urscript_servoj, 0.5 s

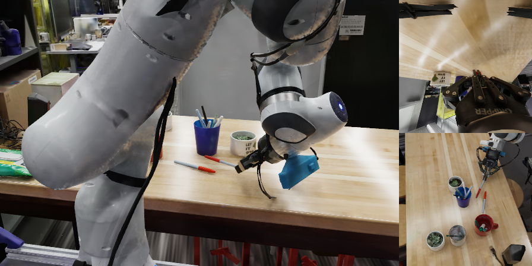R joints 71 -36 -116 -141 26 145 -125, 424 -196 33, 43 59 -68, -81 58 0, 7. Camera -527 -234 529, 91 14 -38, 16 -99 0
servoj([1.2370, -0.6324, -2.0188, -2.4534, 0.4539, 2.5273, -2.1856])
rq_move(233)

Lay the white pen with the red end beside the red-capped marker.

servoj([1.2689, -0.6774, -2.0513, -2.4419, 0.4359, 2.5561, -2.1728])
rq_move(254)
